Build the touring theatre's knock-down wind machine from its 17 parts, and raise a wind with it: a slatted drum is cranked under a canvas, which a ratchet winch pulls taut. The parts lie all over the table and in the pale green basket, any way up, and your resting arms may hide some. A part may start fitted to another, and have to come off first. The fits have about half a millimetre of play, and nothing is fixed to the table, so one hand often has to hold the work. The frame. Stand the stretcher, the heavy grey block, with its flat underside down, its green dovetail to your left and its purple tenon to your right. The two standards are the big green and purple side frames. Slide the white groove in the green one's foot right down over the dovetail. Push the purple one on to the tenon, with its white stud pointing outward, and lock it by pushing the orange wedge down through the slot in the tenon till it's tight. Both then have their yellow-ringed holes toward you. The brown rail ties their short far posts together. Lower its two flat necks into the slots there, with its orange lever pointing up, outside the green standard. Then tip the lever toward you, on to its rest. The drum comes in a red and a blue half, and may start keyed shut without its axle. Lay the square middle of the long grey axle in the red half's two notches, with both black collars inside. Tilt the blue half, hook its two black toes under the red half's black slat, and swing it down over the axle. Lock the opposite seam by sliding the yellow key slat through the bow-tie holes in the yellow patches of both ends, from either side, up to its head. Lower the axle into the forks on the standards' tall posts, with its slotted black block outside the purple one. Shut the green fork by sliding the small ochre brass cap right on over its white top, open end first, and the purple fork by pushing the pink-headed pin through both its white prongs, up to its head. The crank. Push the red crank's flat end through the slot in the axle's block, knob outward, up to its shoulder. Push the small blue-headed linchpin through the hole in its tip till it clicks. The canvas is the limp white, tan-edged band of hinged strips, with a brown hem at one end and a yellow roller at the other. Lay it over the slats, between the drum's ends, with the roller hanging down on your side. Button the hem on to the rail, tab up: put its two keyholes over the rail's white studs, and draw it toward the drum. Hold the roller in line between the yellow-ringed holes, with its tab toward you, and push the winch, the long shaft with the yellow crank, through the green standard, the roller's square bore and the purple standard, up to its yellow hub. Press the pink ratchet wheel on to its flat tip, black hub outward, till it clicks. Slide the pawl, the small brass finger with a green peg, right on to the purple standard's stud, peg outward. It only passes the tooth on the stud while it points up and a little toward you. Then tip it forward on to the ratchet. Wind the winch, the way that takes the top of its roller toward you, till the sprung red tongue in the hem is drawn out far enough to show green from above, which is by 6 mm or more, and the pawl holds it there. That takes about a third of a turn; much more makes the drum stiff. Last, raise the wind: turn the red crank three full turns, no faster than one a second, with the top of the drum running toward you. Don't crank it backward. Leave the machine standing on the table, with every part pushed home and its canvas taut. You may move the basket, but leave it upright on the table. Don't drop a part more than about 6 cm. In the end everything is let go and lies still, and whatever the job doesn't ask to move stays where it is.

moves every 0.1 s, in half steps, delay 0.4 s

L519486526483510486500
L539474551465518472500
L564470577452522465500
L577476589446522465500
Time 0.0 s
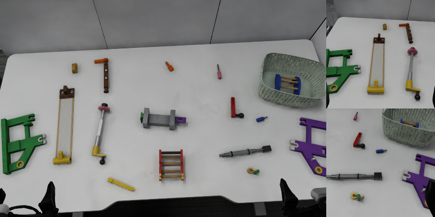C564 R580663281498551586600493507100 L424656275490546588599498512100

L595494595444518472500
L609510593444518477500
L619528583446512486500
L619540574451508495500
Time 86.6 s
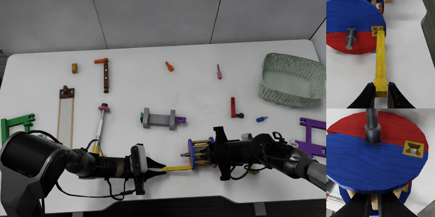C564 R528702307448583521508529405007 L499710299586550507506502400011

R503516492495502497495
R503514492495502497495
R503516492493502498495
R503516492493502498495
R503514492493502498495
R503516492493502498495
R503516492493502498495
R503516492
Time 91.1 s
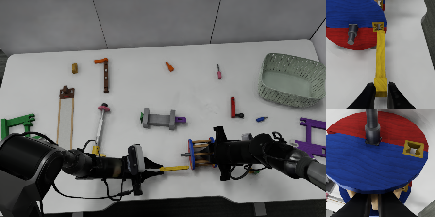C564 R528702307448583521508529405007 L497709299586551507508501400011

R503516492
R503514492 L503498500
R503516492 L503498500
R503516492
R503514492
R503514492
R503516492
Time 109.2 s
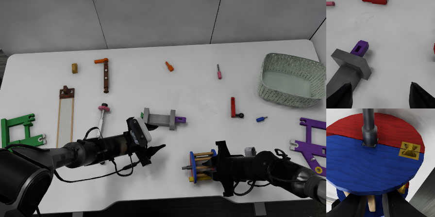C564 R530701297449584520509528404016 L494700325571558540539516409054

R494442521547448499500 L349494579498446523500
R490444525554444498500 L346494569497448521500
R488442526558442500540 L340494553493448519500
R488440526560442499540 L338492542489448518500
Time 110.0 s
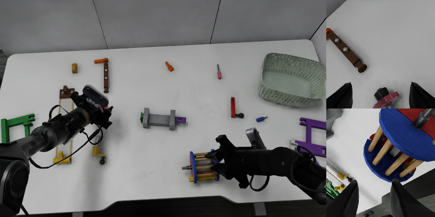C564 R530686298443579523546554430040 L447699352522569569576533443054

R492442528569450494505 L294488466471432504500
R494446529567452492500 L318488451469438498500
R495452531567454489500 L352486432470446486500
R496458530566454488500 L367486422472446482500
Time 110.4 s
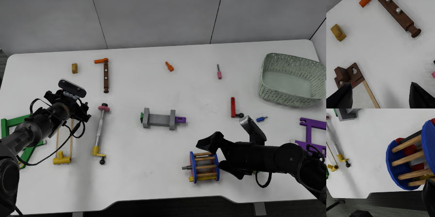C564 R529681301437573528565569467097 L424699353499575566586535462054

R498462531568456487500 L378486407472446474500
R498464531568458484500 L389486398473446465500
R499466533568460481500 L405498392477448454500
R502470533567462480500 L420508392481450445500
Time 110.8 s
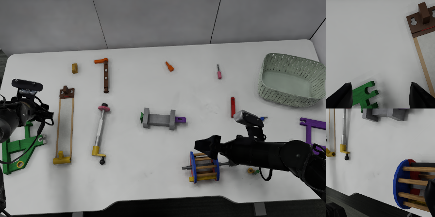C564 R529676305433566533573567515099 L389697342478586546596529493054

R504472536568464478500 L458512430489468459500
R507470536568466478500 L490510467495486475500
R509472538569468475500 L507506496498498489500
R511474538569470475500 L508504503498500494500
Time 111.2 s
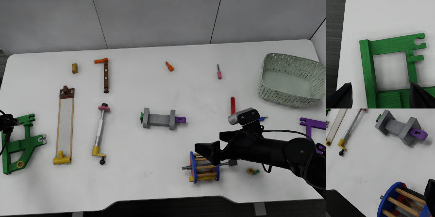C564 R529674308430561538570547554099 L370696324485595528597509522054

R508478528548480482500 L507502505
R506480516528492492500 L507502505
R503484510510500499500 L505502503
R504486507 L504502502
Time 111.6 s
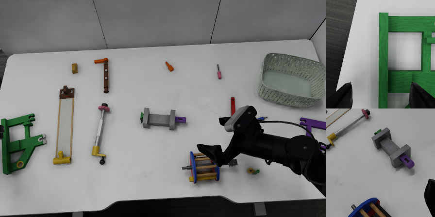C564 R530672313430556544560513579099 L368697319491596526596501529054

R504484507 L504502502
R502484506
R502486506
R501486504
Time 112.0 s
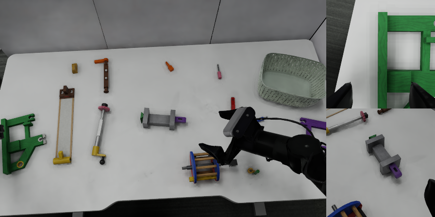C564 R530672315430554546557503582099 L368697319493597525596500528054

R500488503
R498488501
R497492503
R498494501
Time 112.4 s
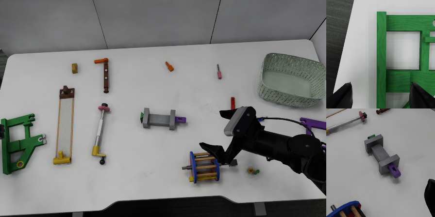C564 R531672315430554547557503582099 L368698320493597524596500529054

hold
hold
hold
hold
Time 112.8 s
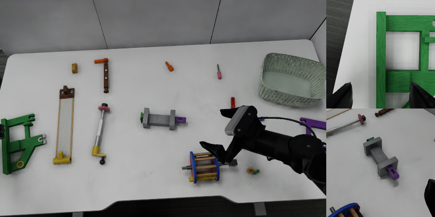C564 R531671315430553548558502582099 L369698320493597524596500529054

L498522507502502499482
L495544515503502500482
L493560522501502502492
L491562521
L495544512
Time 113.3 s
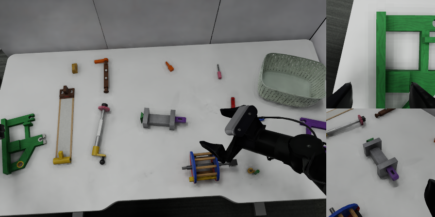C564 R531670316430553548558502582099 L369698320493597524596499529049

L495536510
L497532508
L497532508
L498522504
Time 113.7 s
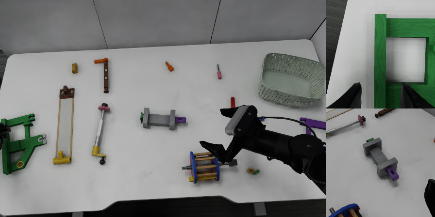C564 R531670316430553548558502582099 L368707323494597524596499529036

L498518504
L498518504
L498520504
L498516504
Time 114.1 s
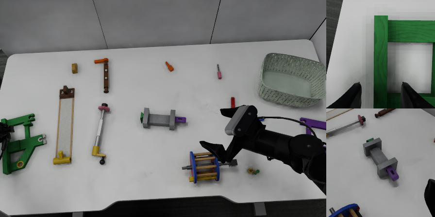C564 R531670316430553548558502582099 L367712324494597524596499529036

L495516504
L495516504
L495512504
L497506503
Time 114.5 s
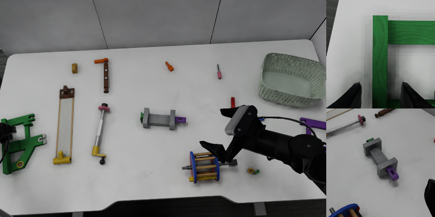C564 R531670316430553548558502582099 L367715325494597524596499529036

L497502503
hold
hold
hold
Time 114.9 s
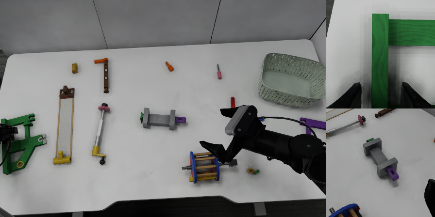C564 R531670316430553548558502582099 L367717325494597524596498529036

hold
L500502500501502502464
L502502499503500500464
L502502499502500499480
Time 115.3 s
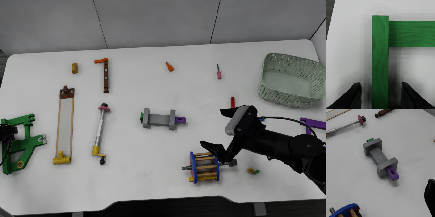C564 R531670316430553548558502582099 L367717326494597525596499529036

L500500497500500500487
L500500497500498500487
L500500497500498500487
hold
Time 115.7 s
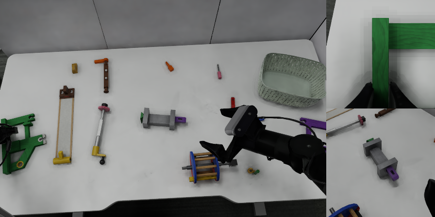C564 R531670316430553548558502582099 L367717326493596526596499527014

hold
hold
hold
R491494502487504503460 L504474502
R483488502475508505460 L507444505502500499490
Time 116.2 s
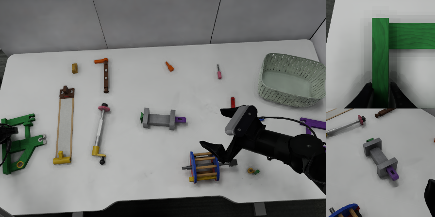C564 R531670316430553548558502582099 L367717326493596526596500527014

R480486504467514507460 L539434533508502493490
R481492506462518509477 L570432563514504488490
R482494510461522507490 L601440587518504484490
R484492512463524506500 L619442595520502480490
R485490516466528506500 L629442592520500477490
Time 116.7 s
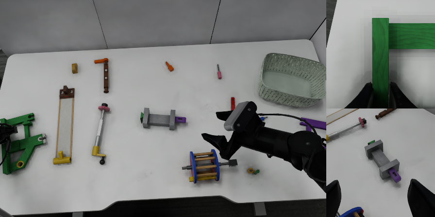C564 R529668316430554547560508580059 L368714326494596526596498529014

R487488519468530506500 L632440587519500476490
R488486523471532506500 L637438577519502473490
R489484528472534508500 L642436570518502472490
R489480530477536510500 L647434561515504471490
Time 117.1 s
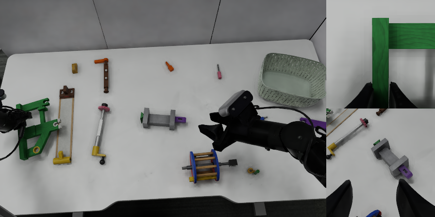C564 R526664317432560543567526570043 L385708337503595532596488526014

R489476533478538511500 L649432554515504471490
R489470536482538513500 L651430544514506470490
R489466536483540514500 L653428537512506468490
R487464537485540516500 L654426526508506467490
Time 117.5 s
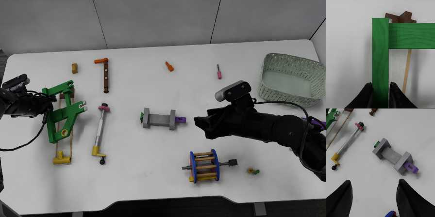C564 R523660320438565543577540550043 L411702349518590540592470524014

R486460539487540519500 L656424519508506467490
R483454538490540522500 L657422508507508465490
R483450538492540525500 L657420499506510464490
R488468529494528518500 L656418488503510463490
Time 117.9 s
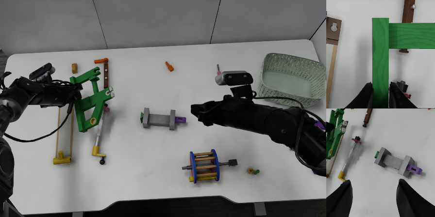C564 R522655324442566548582549531043 L432696354531585542588457521014

R493486519498516510500 L655414480501510465490
R494498511500506503500 L652412472498512464490
R494502508 L652412465497512463490
R494502508 L648410454496514461490
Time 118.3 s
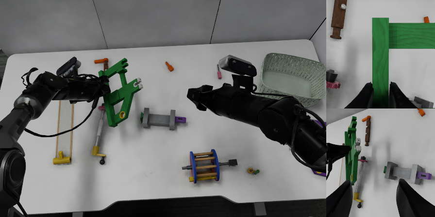C564 R520647329447563556580559509043 L457689354547578542579442519014

R494504508 L646408446494514463490
R495502507 L598426463498510473490
R497500505 L552444481503506485490
R497498503 L520458496505504490490
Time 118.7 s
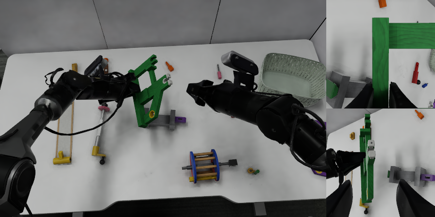C564 R519646330448563558579561504043 L481680349562570536569430518014

L508464503508502493490
L507464505506502495490
L505466506506504495490
L504470505506502495490
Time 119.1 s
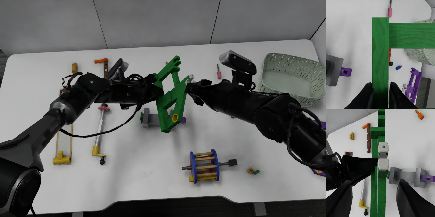C564 R519647331448563558579561505043 L496675343571563531561423519014

L503482500
L502492499
hold
hold
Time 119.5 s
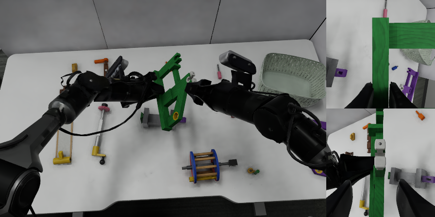C564 R519646331448562558579561505043 L497672343572561531559421517014

hold
hold
hold
R488514513502500499484
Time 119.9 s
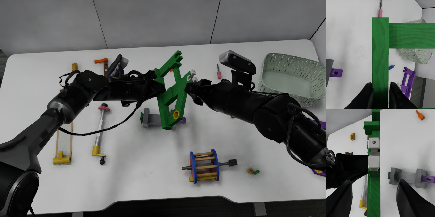C564 R519646331448562558579561505043 L497670343573560532559420516014

R477524525502500499484
R480522523502500499492
R481520521
R482516518
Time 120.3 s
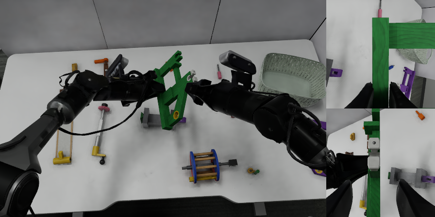C564 R518647331448562558579561505038 L497670343573560532559420515014

R483514517
R486514515
R489512512
R489510512
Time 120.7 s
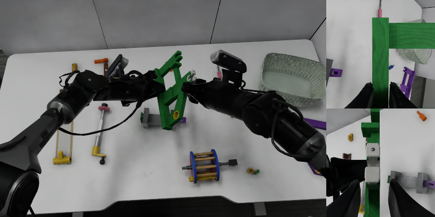C564 R515651335449563559580560505027 L497670343573560532558420515014

R492506509
R492506509
R492508509
R494506508
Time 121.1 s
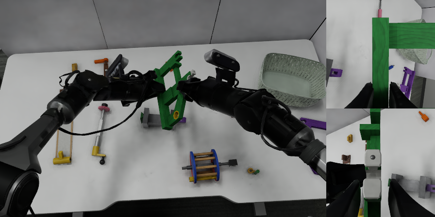C564 R513653337449563559580560505027 L497670343573560532558420515014

R497502503
hold
hold
hold
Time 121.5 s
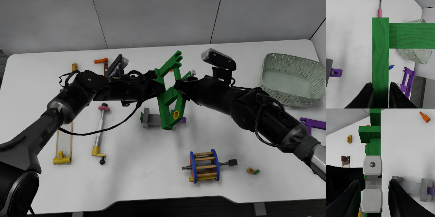C564 R511655339449563559580560505027 L497670343573560532558420515014

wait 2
R500498500501500502474
R500498500501500502474
R500500500501498502489
R500500500500500500489
R500500500500498500489
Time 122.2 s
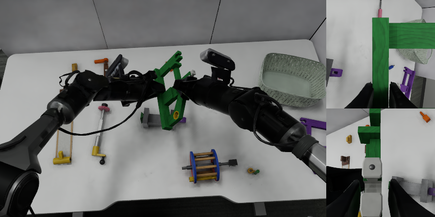C564 R511655339449563559580560505019 L497670343573560532559420515014

hold
R502500499
R503500497
hold
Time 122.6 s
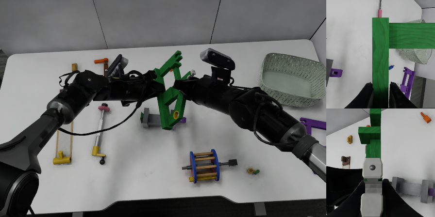C564 R511655339449562559579560505012 L497670343573560532558420515014

hold
hold
hold
hold
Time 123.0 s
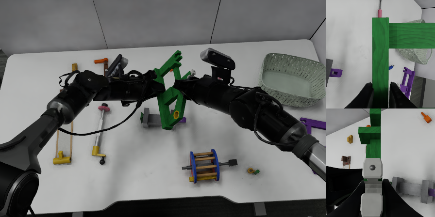C564 R511655339448562559579561506012 L497670343573560532558420516014

hold
hold
hold
L500500500500502500514
